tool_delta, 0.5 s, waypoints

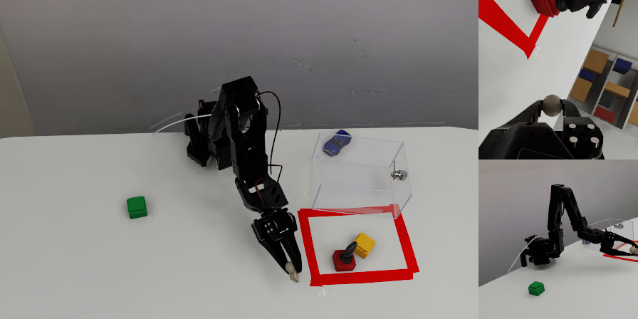R 129 667 303, 43 37 -82, 44 -88 -17, 18. Camera 730, 5 79 61, 100 -6 0

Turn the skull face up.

R498504505496502582486
